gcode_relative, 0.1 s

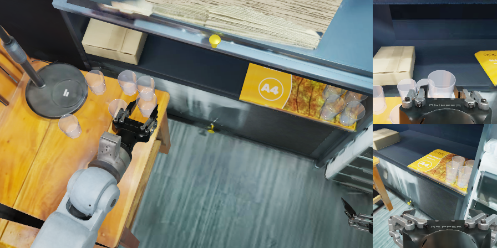R 295 -339 128, 78 19 -60, 26 -97 2, 104. L 551 144 133, 80 -37 -47, -42 -91 0, 48. Camera 124 84 1196, 33 -3 -95, -9 -100 0

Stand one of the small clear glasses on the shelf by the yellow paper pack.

T2 G91 G1 X7.0 Y-11.8 Z-4.4 A0.1 B0.3 C-0.6 S29.7
